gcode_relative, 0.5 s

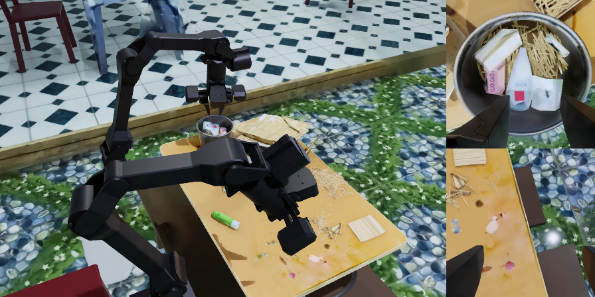R 280 -318 225, 60 -14 -79, -22 -98 0, 60. L 342 255 139, -2 8 -100, -95 30 4, 31. Camera -88 -734 839, 33 71 -62, 91 -42 0

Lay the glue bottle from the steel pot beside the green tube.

T2 G91 G1 X-0.8 Y1.6 Z-50.8 A-0.6 B-0.1 C0.1 S30.8
